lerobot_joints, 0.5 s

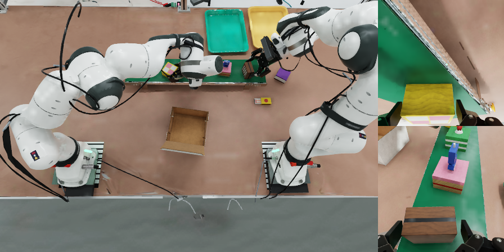R joints -12 14 15 -137 55 129 -141, 447 -354 112, -12 70 -71, 99 16 0, 87. L joints -58 49 -4 -78 41 97 42, 442 60 102, 36 61 -71, -87 50 0, 80. Camera -224 -12 1124, 33 -2 -95, -1 -100 1
{"right_j1.pos": -12.1, "right_j2.pos": 13.8, "right_j3.pos": 15.3, "right_j4.pos": -136.6, "right_j5.pos": 55.3, "right_j6.pos": 129.1, "right_j7.pos": -140.7, "right_grip.pos": 98, "left_j1.pos": -58.0, "left_j2.pos": 48.7, "left_j3.pos": -3.8, "left_j4.pos": -78.0, "left_j5.pos": 40.9, "left_j6.pos": 96.6, "left_j7.pos": 42.3, "left_grip.pos": 90}

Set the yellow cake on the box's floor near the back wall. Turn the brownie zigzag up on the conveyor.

{"right_j1.pos": -10.8, "right_j2.pos": 3.7, "right_j3.pos": 13.6, "right_j4.pos": -138.0, "right_j5.pos": 47.0, "right_j6.pos": 126.4, "right_j7.pos": -130.7, "right_grip.pos": 98, "left_j1.pos": -56.2, "left_j2.pos": 43.0, "left_j3.pos": -6.6, "left_j4.pos": -78.4, "left_j5.pos": 38.3, "left_j6.pos": 95.0, "left_j7.pos": 45.4, "left_grip.pos": 90}
